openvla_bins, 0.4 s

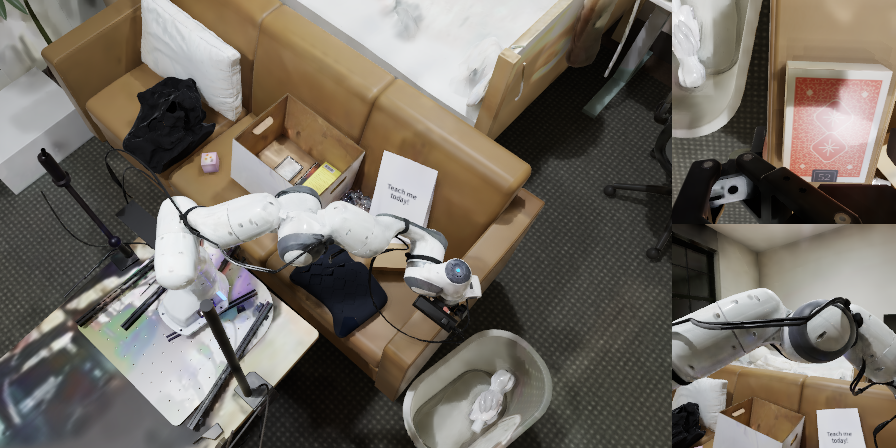R 339 262 1806, 5 40 91, -77 -57 29, 88. Camera 1993, 0 -46 -89

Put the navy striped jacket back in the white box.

119 98 77 126 128 131 255
